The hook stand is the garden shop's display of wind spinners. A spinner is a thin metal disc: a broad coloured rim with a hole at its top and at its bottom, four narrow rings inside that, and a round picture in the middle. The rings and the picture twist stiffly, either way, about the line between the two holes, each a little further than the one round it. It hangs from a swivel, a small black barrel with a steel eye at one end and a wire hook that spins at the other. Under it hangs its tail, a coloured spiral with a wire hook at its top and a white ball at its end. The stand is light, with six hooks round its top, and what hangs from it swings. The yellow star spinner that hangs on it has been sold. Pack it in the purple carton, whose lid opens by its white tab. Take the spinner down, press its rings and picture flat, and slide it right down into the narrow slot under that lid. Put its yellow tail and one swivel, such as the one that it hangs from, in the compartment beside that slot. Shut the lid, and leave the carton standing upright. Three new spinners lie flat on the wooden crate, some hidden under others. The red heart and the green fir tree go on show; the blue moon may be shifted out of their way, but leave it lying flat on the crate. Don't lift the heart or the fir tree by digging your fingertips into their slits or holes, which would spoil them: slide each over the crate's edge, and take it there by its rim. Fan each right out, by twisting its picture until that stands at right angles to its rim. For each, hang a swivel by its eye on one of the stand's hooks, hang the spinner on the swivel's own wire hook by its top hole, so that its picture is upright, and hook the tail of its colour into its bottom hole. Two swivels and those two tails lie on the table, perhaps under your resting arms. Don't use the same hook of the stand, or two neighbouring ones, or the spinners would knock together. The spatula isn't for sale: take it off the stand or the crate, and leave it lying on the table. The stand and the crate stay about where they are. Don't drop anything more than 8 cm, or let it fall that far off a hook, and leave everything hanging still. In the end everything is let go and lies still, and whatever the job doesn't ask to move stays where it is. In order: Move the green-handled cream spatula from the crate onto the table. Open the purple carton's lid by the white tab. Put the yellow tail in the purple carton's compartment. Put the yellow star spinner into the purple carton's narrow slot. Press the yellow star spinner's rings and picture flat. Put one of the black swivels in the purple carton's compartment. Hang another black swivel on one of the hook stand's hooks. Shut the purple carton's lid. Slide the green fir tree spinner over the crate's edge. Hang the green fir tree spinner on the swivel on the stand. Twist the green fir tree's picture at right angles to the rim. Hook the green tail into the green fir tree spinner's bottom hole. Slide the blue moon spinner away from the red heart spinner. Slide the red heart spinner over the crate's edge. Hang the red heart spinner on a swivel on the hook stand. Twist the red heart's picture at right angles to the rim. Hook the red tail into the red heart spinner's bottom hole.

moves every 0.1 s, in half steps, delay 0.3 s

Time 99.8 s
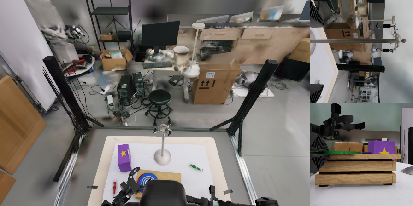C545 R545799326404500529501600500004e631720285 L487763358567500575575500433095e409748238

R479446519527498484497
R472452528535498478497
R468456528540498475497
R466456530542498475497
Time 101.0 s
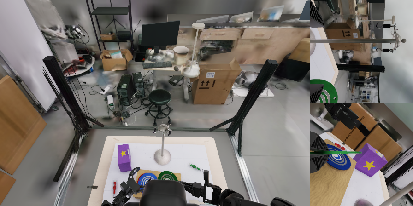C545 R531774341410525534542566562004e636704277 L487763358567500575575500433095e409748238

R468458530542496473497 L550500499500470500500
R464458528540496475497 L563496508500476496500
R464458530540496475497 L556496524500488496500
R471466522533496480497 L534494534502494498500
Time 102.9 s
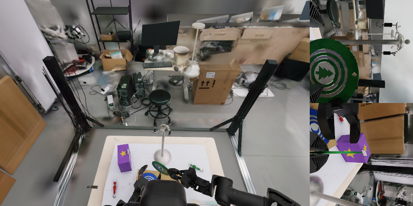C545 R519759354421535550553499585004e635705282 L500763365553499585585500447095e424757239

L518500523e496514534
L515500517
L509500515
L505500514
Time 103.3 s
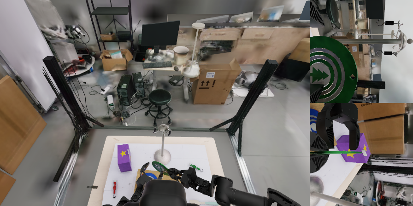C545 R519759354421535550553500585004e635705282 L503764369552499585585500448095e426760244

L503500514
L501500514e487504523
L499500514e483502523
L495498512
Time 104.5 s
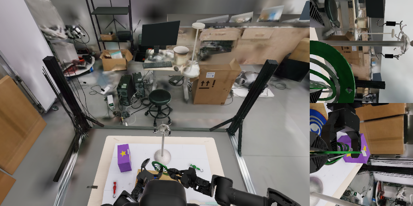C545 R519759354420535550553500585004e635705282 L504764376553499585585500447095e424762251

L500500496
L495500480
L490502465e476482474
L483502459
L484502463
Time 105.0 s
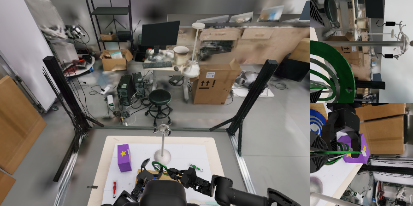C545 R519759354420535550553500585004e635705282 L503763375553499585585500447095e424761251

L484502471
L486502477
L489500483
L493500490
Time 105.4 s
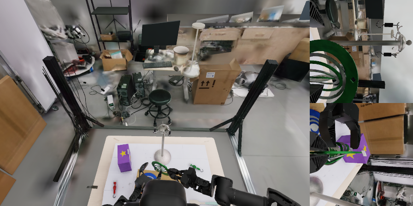C545 R519759354420535550553500585004e635705282 L500764368553499585585500447095e420758246

L493500490
L493498488
L491500489
L491500489
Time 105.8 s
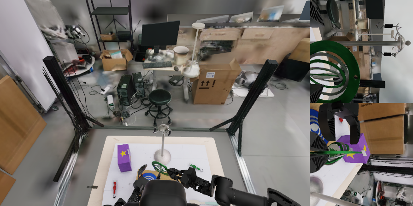C545 R519759354420535550553500585004e635705282 L499764365553499585585500447095e418756243

L491500487
L495498490
L498500496
hold
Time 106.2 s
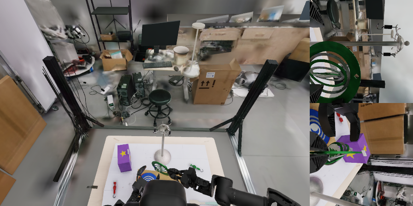C545 R519759354420535550553500585004e635705282 L497764363553499585585500447095e416755241

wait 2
R512496503502510498497
R524492506504518496497
R539484507510530493497 L501498520498506504500
R553480513513540491497 L505494540494512506500
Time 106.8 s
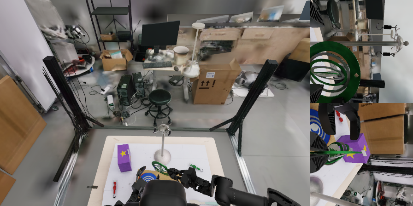C545 R520759355422535551554499584004e636705282 L497764362552499585585500448095e416754241

R551480511511542491497 L507480576495522508500
R547478515511544489497 L511474600493530511500
R534476526511544489497 L506468614495530514500
R518476537513542491497 L506470614495530514500
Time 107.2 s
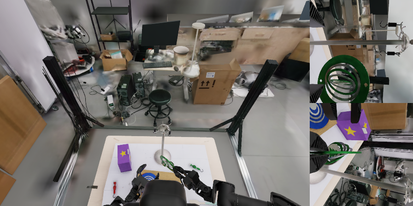C545 R530756358440534572574489567004e636702278 L498765367559505581581500441095e414756248

R501472552516540493497 L506472614495530512500
R492472563515540491497 L506474616493530513500e514488655
R485470573515542491497 L506480592495522510500e518484623
R479470580515542491497e404598599 L505478570496514506500
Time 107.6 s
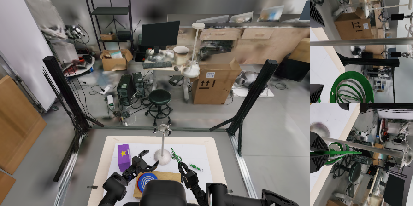C545 R539753365472531591590477536004e633709285 L501762388575516564564501424095e412759274

R477474576512532493497e411584572 L506492532496508504500
R482482567508526497497 L503492514
R486488559506516498497 L504500500
R487496549502508502497e450548503
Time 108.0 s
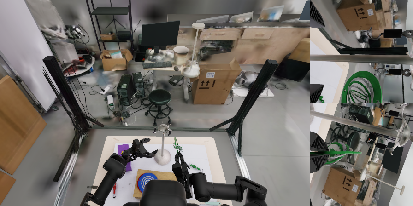C545 R537748380503522597594467504004e619727305 L502759404582524551552501415095e413756296

R490494537e468532500
R493496522
R497498512
R496496506
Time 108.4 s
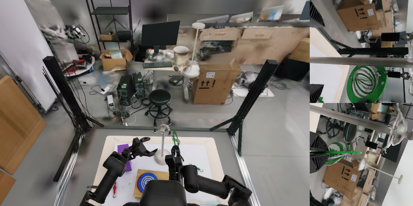C545 R534746391513519597594465494004e606739309 L502758405582525551552502415095e413756298

R496496502
R498494500
R498496500
R498496502
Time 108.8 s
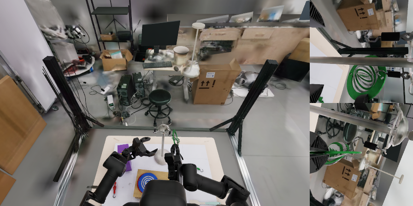C545 R534746393513519597594466494004e604741309 L502758405583525551552501415095e414756298

R498496502
R498496502
R498496500
R498496500
R498496500
R498496500
R498496500
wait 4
R498500500
R496500500498498500497
R494502498
R492500499498496498497e487522485
R490504499e483528481
R494508498
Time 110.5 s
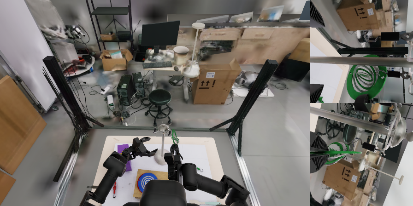C545 R533745393513519597594466495004e604742309 L502758405583525551552501415095e414756298

R494510500
R492510503
R490510501498500504497e477530482
R490510501498500506497e472536474
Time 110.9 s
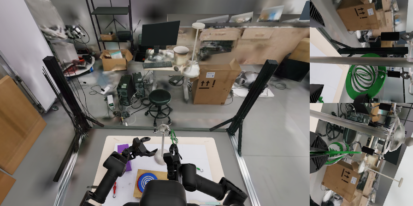C545 R531745393511520597594465496004e601745307 L502758405583525551552501415095e414756298

R492510499497502508497
R492508499497502508497
R492506499497502510497
R492508499495502512497e470530476
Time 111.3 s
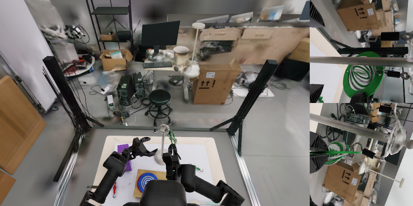C545 R529747393511520597595468496004e597749304 L502758405583525551552501415095e414756298

R492506499495502514497e464534470
R492506497493502514497
R492504499495502516497
R490502499495502518497
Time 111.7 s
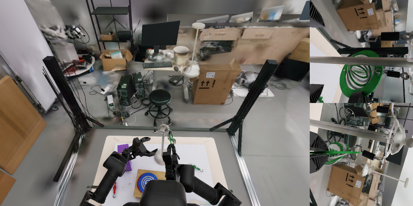C545 R527747393510523597597475496004e593753302 L502758405583525551552501415095e414756298

R490504497493500518497e466526472
R490504499493500518497e462528470
R494504496493502518497
R494502496493500516497
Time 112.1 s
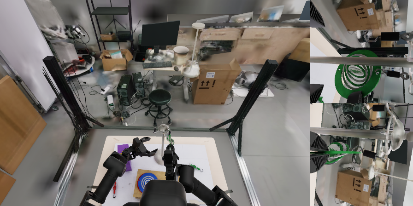C545 R525748393508528596599487496004e589756299 L502758405583525551552501415095e414756298

R496502498497500510497
hold
hold
R498504498
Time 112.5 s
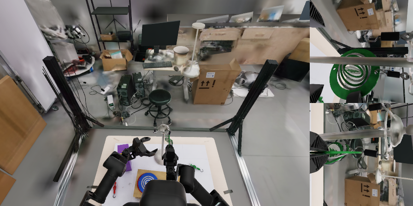C545 R524748393505533594600498496004e584760295 L502758405583525551552501415095e414756298

R498504498
hold
hold
hold
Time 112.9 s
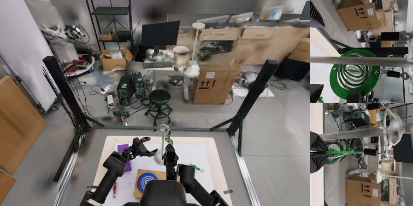C545 R524748393505533594600499495004e584760294 L502758405583525551552501415095e414756298

hold
R500500500500500500519
R500500500500500500519
R500500500500500498515
R500500500500500498506
hold
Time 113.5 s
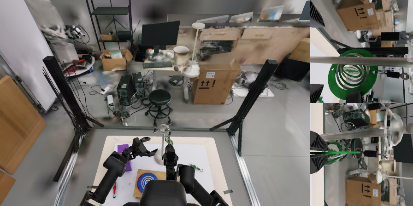C545 R524748392505533594600499495011e584760294 L502758405583525551552501415095e414756298

hold
hold
hold
R499496486
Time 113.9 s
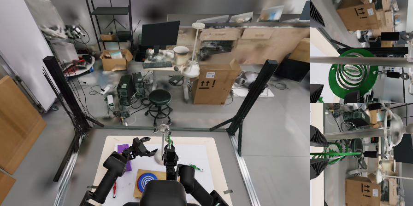C545 R524748392505533594600499495021e584760294 L502758405583525551552501415095e414756298

R498490472
R497486454500496500500
R498484444502494498500e495514460
R509496457505484490505e529504456
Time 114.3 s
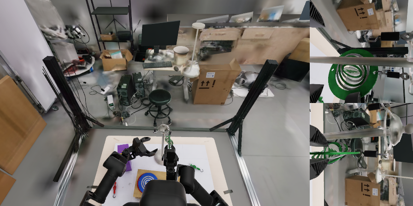C545 R524747391505533594600498495021e584760294 L502758405583525551552501415095e414756298

R514508473509476485505
R529518488514470475500
R528526494514462469500
R532530498514460467500
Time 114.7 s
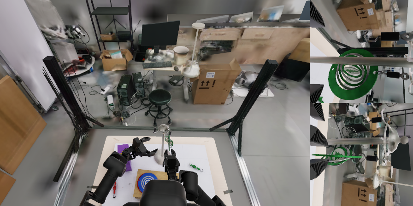C545 R524745382498530595600494504023e589760287 L502758405583525551552501415095e414756298

R530530498516460469500
R530534498516460469500
R532538498514462469500
R534538498514462467500
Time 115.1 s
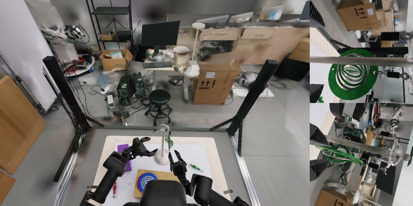C545 R529749382476521595591472529026e614745282 L502758405583525551552501415095e414756298

R532538498514462467500
R534536502514462469500
R534534504514462469500
R538534503516462467500
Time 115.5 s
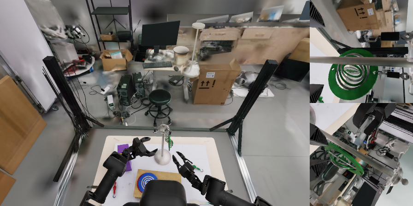C545 R534755381453517586570448549026e629726279 L502758405583525551552501415095e414756298

R536534504516462469500
R538534505514462469500
R538532505516462469500
R537528508518462471500e489524519
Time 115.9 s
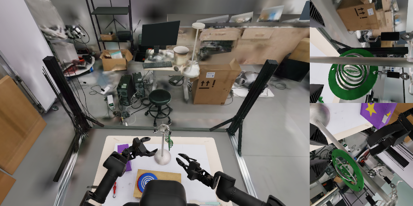C545 R539761381433521571539429559026e633717278 L502758405583525551552501415095e414756298

R535530508516464471500e484532525
R537526514516464471500
R535522512516462471500
R535522514518462471505
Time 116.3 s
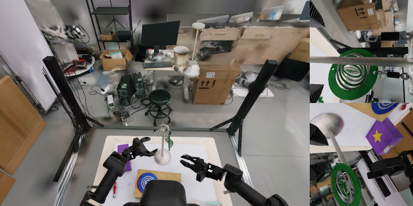C545 R545769380420531551504418557026e631719282 L502758405583525551552501415095e414756298

R535526510518462471505
R535524510516464471500
R535524512516464471500
R533522510516462473500
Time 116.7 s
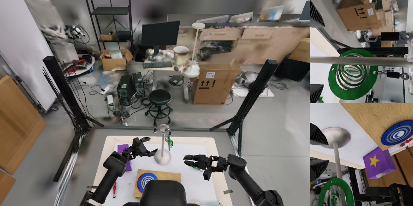C545 R551775380416544530470414542028e626724292 L502758405583525551552501415095e414756298

R531520510516462473500
R529520512516462473500
R527516512518462473500
R527514510518460473500
